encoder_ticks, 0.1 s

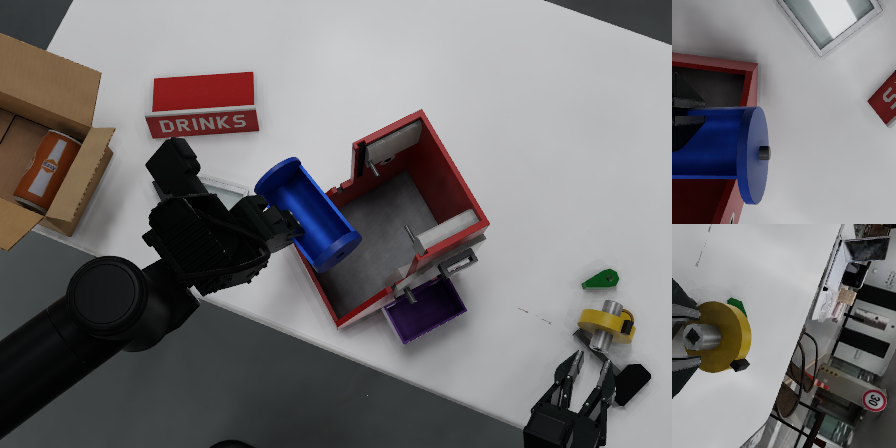R joints -44 -30 123 -67 -55 -37 -74, 425 -192 45, 97 -7 -24, 2 -92 39, 30. L joints 3 39 -18 -112 124 0 57, 408 219 137, 46 -26 -85, 76 -38 52, 6. Camera 217 66 1075, 23 11 -97, 42 -91 0
1546,1712,3446,1291,1426,1629,1209,30,2086,2492,1846,776,3459,2049,2700,6

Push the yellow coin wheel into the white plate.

1546,1712,3446,1291,1426,1629,1209,29,2079,2495,1824,772,3451,2097,2709,0
